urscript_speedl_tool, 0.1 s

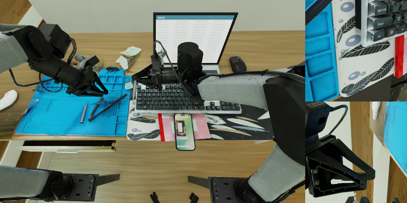R -62 385 288, -99 12 3, 12 99 -2, 5. L -180 405 241, 57 82 -2, 82 -57 -2, 23. Camera 551, -1 89 45, 100 1 0

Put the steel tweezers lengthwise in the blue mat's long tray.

speedl(in_tool([0.000, 0.000, 0.000, 0.00, 0.00, 0.00]), a=5) # right
rq_move(255) # right
speedl(in_tool([-0.008, 0.082, 0.018, -0.34, -0.01, 0.00]), a=5) # left
rq_move(192) # left
